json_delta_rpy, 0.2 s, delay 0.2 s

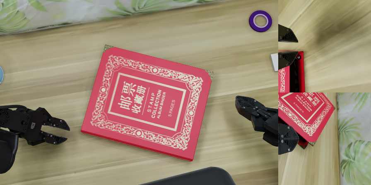R 291 -258 130, 67 46 -59, 36 -89 -29, 0. L 288 227 72, -16 -47 -87, 91 -40 6, 21. Camera 152 36 1108, 20 -3 -98, -15 -99 0

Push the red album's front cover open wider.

{"right": {"position": {"x": 0.6, "y": 0.9, "z": -0.1}, "rotation": {"roll": -0.1, "pitch": 0.1, "yaw": 0.0}}, "left": {"position": {"x": -0.2, "y": -1.7, "z": 0.2}, "rotation": {"roll": -0.1, "pitch": -0.2, "yaw": 0.0}, "grip": 0.28}}
